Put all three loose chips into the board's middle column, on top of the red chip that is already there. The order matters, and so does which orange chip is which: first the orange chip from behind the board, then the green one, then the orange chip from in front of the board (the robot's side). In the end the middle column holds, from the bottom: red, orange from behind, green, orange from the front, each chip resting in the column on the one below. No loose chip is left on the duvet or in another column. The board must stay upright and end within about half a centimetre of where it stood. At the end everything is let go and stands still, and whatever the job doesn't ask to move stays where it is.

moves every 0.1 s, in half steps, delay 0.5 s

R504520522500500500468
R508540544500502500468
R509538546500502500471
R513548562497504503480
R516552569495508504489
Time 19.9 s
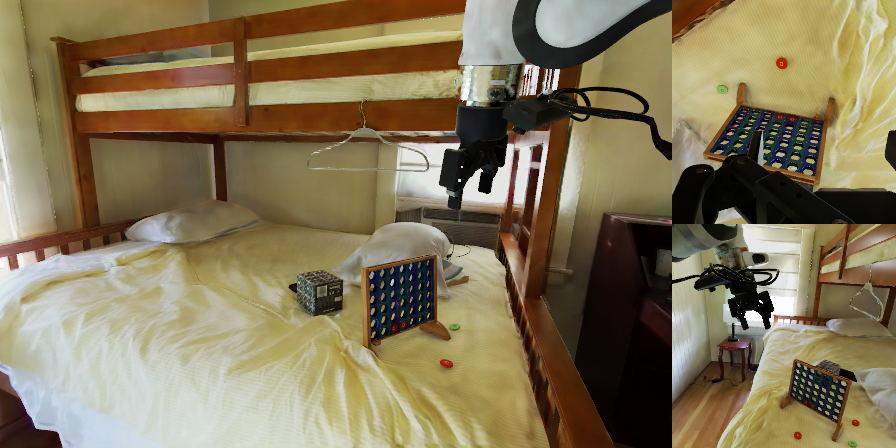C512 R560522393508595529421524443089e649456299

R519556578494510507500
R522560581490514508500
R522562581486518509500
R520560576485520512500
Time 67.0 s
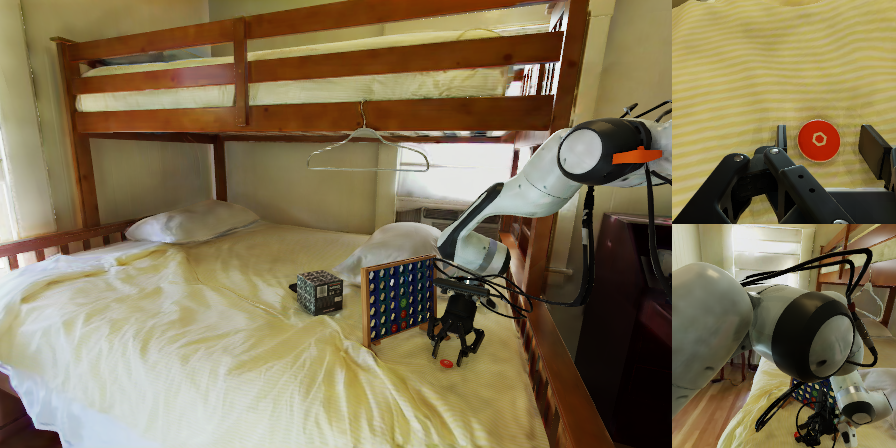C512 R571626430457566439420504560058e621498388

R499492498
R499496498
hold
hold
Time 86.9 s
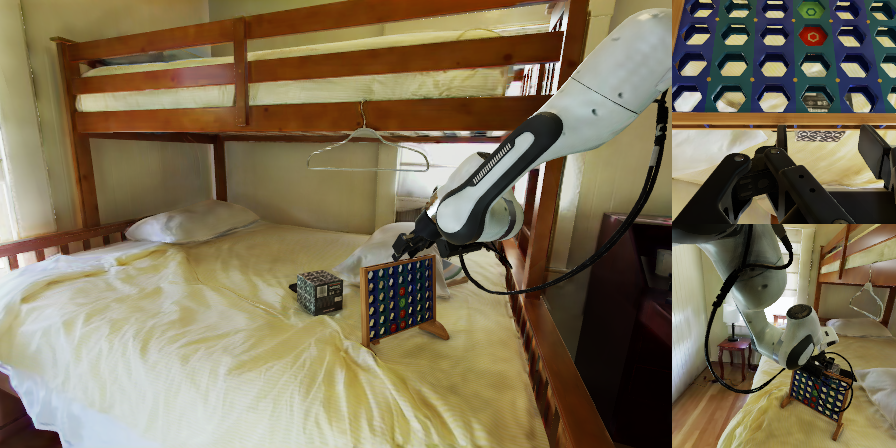C512 R547569464464577553416499445057e620463351

R498504501
hold
hold
hold
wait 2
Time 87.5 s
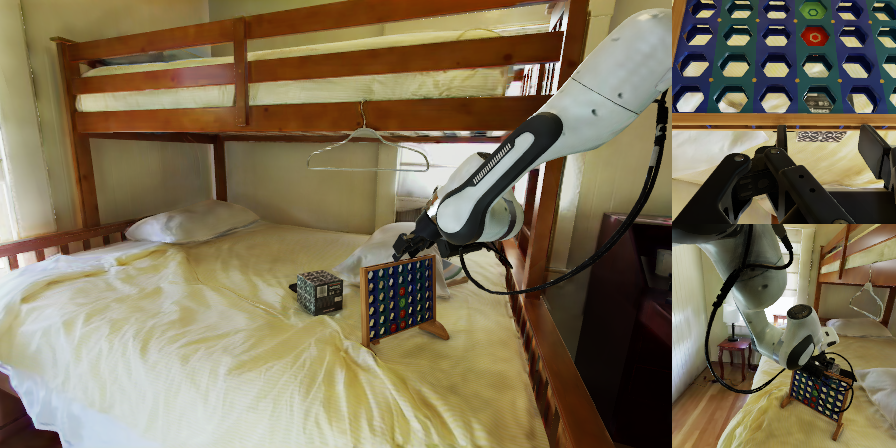C512 R547569464464577553416499446057e620463351

R503472497501500502533
R506446489500500500533
R516414479500500500530
R523390465500500500521
R532380456499500498512
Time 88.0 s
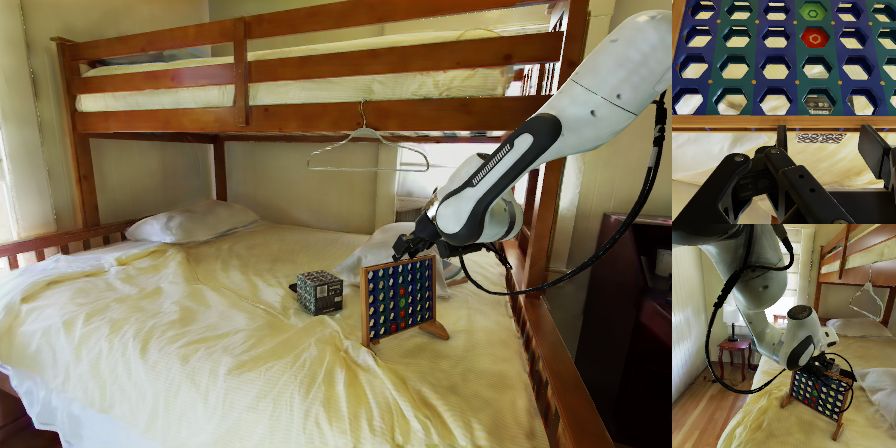C512 R547569464464577553416499446057e620463351

R538384447
R534422449
R529458457
R523490465
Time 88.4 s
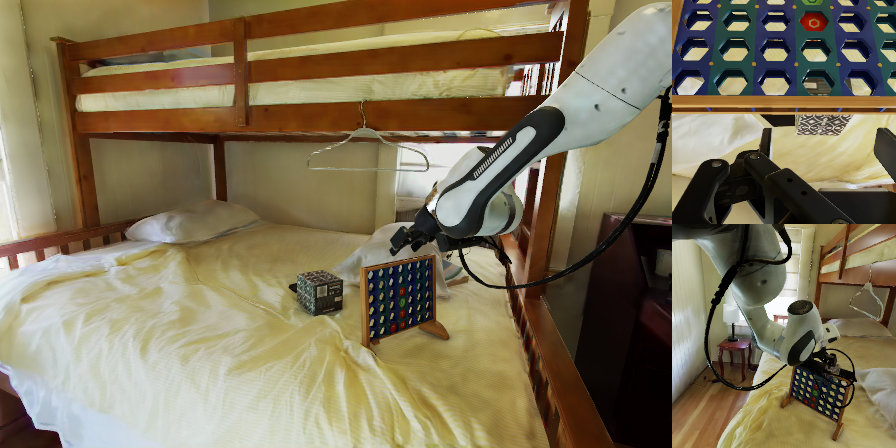C512 R546564464464576554416498446081e622462349

R518504474
R515508477
R514504480
R513500482
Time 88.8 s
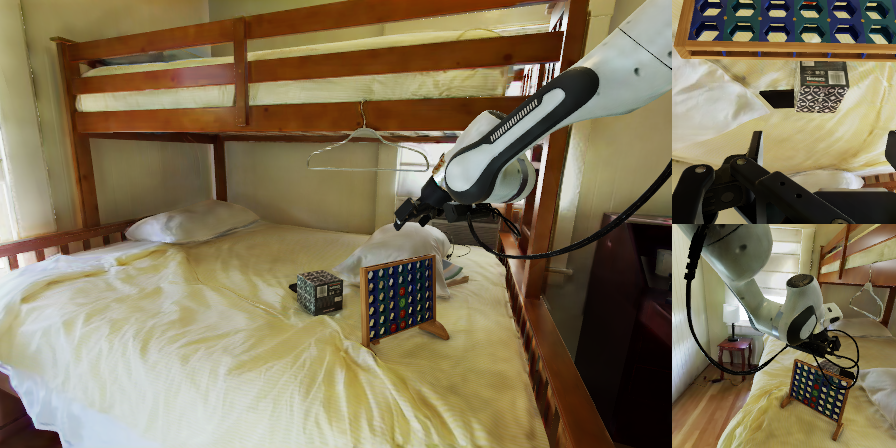C512 R548548462464575555416499445090e626457339

R510494486
R505494492
R502496495
hold
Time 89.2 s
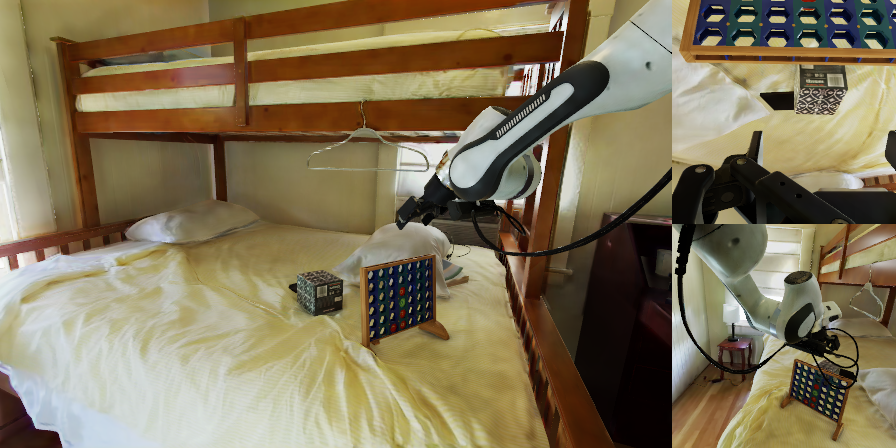C512 R550547460464576554416499445090e628456337

hold
R500502504
R498502505
R498502505
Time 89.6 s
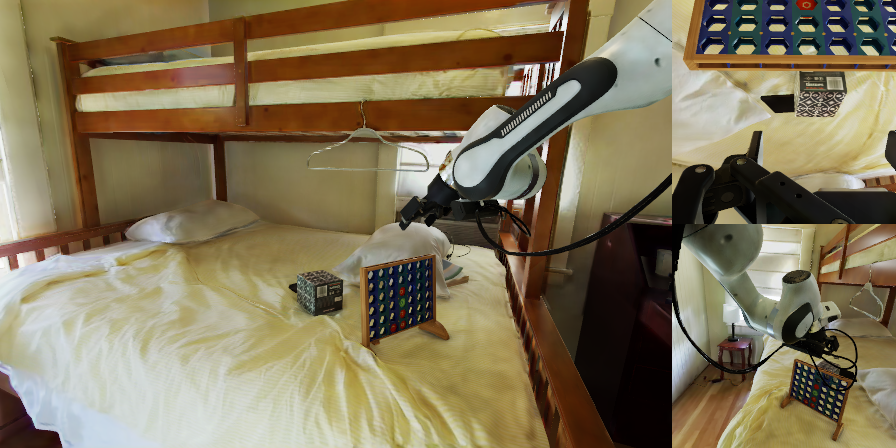C512 R551547458464576554416499446090e629456335

R498502505
R498502505
R498502505
R498502505
R498502505
R498502505
R498502505
R498500505
R498500505
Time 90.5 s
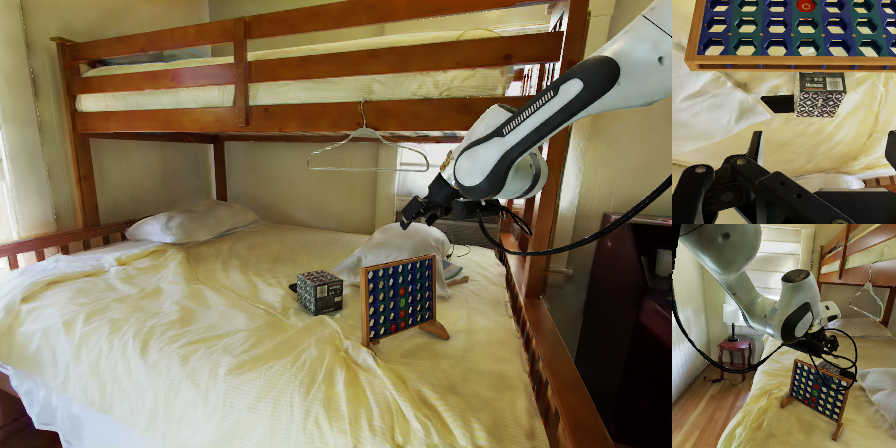C512 R551547457464577554416499446090e629456334

R498498505
R499498503
hold
hold
hold
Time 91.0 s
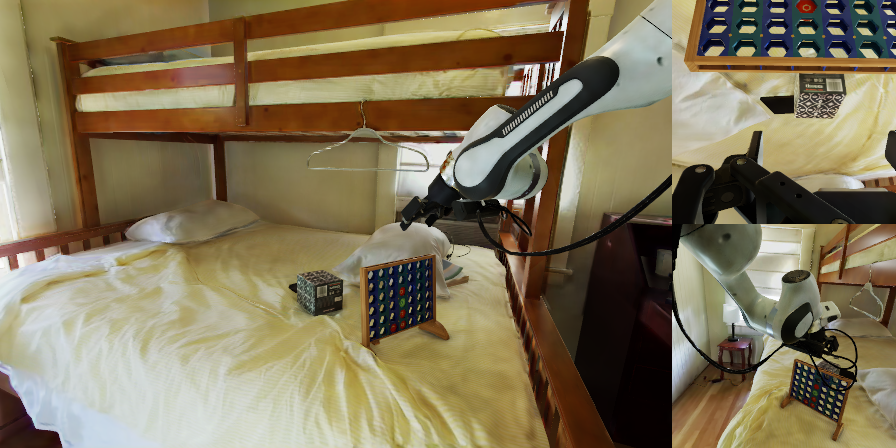C512 R551547457464577553416499446090e629456334

hold
hold
hold
hold
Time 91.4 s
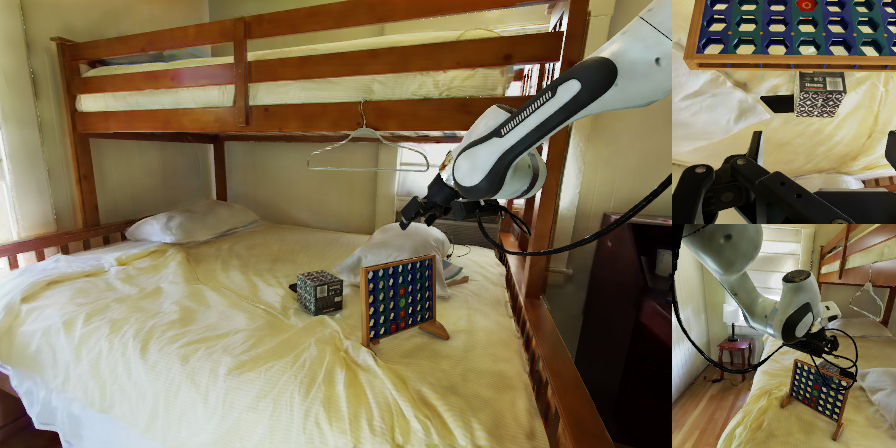C512 R551547458464577554416499446090e629456335

hold
hold
hold
hold
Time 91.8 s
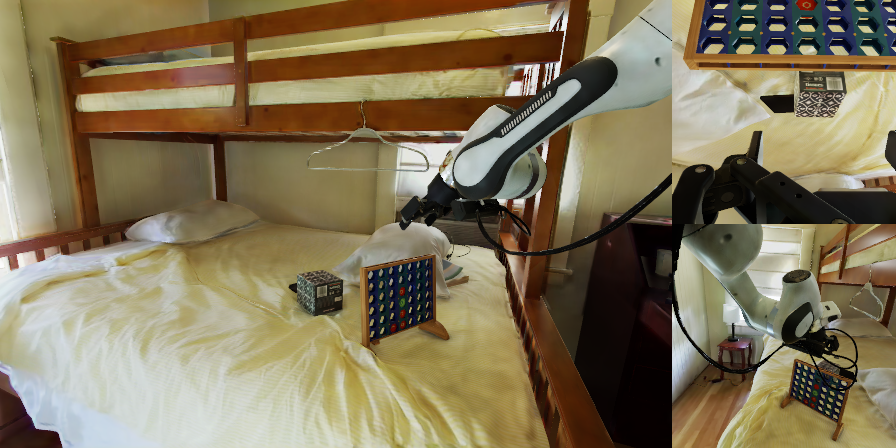C512 R551547458464577554416499446090e629456335

hold
hold
hold
hold
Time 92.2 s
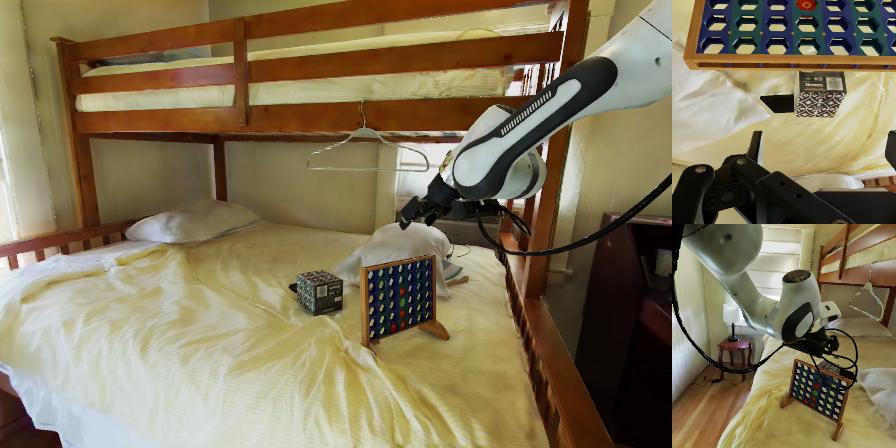C512 R551547458464577554416499446090e629456335

done
